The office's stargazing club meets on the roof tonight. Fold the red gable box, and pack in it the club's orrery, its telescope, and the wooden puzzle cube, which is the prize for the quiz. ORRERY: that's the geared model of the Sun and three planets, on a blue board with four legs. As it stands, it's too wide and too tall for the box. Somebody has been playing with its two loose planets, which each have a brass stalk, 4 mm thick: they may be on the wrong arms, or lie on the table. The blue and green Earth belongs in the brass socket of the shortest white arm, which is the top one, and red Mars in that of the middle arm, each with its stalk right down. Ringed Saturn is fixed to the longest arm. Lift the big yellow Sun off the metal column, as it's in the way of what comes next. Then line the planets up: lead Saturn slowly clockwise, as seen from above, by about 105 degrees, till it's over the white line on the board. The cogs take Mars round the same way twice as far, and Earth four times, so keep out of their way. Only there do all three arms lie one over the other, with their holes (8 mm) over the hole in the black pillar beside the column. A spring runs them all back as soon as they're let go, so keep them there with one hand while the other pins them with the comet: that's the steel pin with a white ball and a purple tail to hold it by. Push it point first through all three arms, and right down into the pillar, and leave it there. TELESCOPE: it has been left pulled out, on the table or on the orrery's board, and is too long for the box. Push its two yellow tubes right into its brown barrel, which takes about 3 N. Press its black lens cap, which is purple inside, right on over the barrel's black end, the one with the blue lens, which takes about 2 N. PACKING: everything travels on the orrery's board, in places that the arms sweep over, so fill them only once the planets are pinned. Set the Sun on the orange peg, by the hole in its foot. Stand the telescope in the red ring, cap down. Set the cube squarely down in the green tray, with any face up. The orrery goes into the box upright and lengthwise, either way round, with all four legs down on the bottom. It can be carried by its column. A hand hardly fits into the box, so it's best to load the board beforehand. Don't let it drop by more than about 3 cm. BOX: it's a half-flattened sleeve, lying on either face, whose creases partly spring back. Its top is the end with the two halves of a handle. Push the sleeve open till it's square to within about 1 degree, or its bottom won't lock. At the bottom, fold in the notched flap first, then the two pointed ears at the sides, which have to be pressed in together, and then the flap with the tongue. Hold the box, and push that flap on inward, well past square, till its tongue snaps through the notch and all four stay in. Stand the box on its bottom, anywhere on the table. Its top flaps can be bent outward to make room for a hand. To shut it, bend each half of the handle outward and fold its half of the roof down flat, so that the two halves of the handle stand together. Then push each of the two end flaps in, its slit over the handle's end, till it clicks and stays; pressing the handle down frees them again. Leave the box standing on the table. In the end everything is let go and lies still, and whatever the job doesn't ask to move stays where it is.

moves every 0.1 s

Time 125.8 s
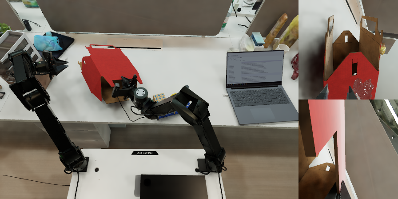C559 R463685396445498583535409521002 L392683418578538550532407521022

R482499487516497483498
R485498489514497486498
R489498491512498490498
R491499493510499492498
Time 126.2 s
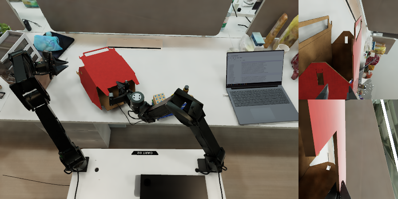C559 R458689392440499580513401509002 L392683418578538550532407521022

R492499494509499494498
R493500494508500494498
R494501495507500495498
R494501495506500496498
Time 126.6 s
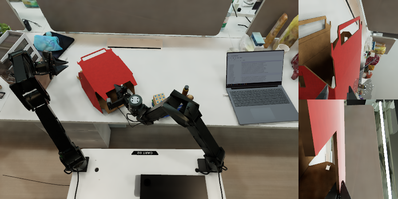C559 R455692390438498578502400500002 L392683418578538550532407521022

R497498497503500499498
R500496499
R500496499
R500496499
R500496499
R500496499
R500496499
R500496499
R499497499
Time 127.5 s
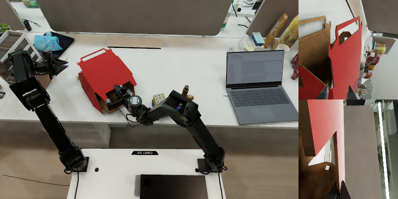C559 R455693389438498579502400499002 L392683418578538550532407521022

R499497499
R500497499
R500497500
R499497500
R499497500
R499498500
R500498500
R500498500
R499498500
R499498500
R500498500
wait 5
L504505502501500497500
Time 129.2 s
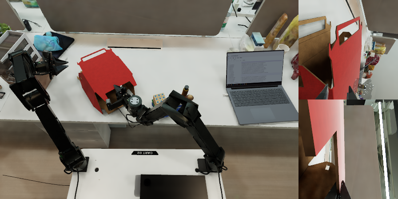C559 R455693389438498579502400499002 L392684418578538550531407521022

L507510505502499494500
L513518510504498488500
L518521514507498485500
L513513512507499489500
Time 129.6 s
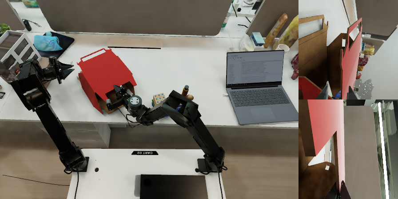C559 R454693389438498579502400498002 L397693421581525553517403519022

L513505514507499491500
L516502515507499490500
L511500513507500493500
L512495513506500495500
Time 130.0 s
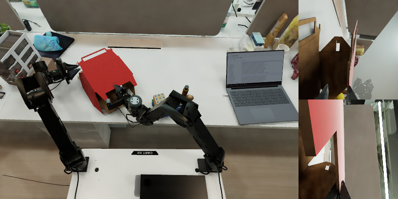C559 R455693390439498579501400498002 L403696425582512556506401513022

R499499499 L513494512505500495500
R498499498 L511494512505500495500
L511496510504500496500
L507500507502499497500
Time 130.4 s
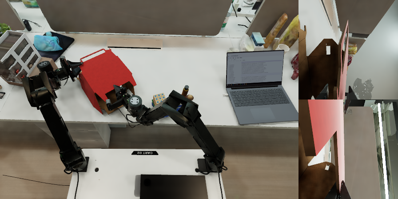C559 R454692389438498578501400498002 L408694428584504555500400508022

L504500506502498498500
L504501507502498498500
L505501507502498498500
L505501507502498498500
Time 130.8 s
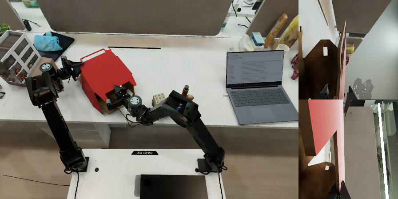C559 R454692389438498578501400498002 L410694429584501555497400506022

L504500507502498498500
L501500506
L499499505
L498500504501498500478
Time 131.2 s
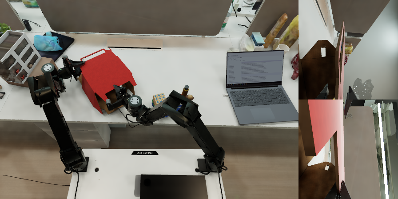C559 R454692389438498578502400498002 L411694430584500555496400506016

L498501504501498500478
L499501504501498500492
L499502503
L498502503
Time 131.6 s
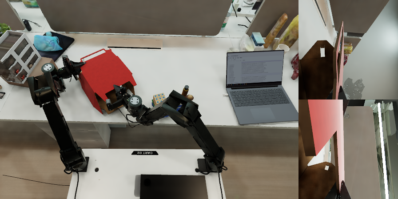C559 R454692389438498578502400498002 L411693430584500554496400505003

L498502503
L498502503
L498502503
L498502502
L498502502
L499501502
L499501502
L499501502
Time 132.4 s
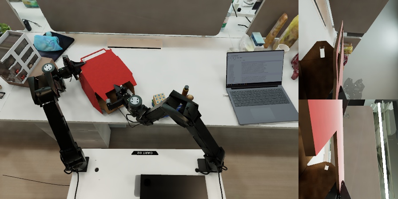C559 R455692389438498578502400498002 L411693431584499555496400505003

L499501502
L499501501
hold
hold
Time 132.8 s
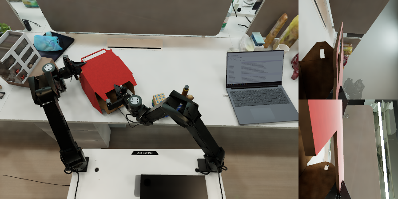C559 R455692389438497579502400498002 L411693431583499555496400505003

hold
hold
R499496499 L499495501
R499492499 L499490501
R501488501 L502485502
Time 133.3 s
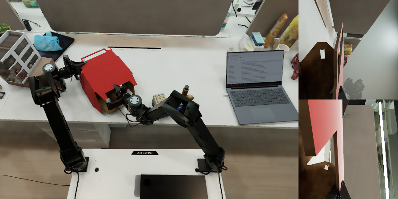C559 R455691389439499579501400499002 L411693431583500555496400506003

R503484502 L504481503
R503488502 L503482502
R501495501 L501485501
L499489500
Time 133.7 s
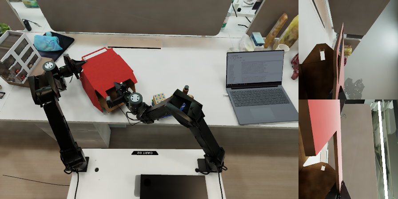C559 R456688390439498579501400498002 L412692432583500556495400506003

L499489500
L499488500
L499489500
L499490500
L499493499
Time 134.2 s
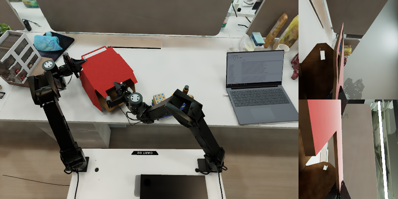C559 R456688390439498579501400498002 L412690432583500556496400505003

L499496499
L500498499
hold
hold
R504501502 L504499502
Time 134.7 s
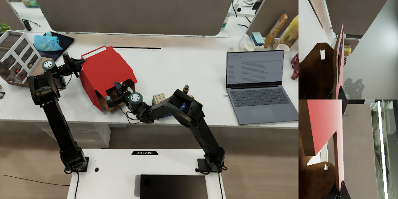C559 R456688390439498579501400498002 L413689432583499556496400505003

R508501505 L509500505
R515502509 L515502509
R518503512 L518504511
R515509510 L516511510
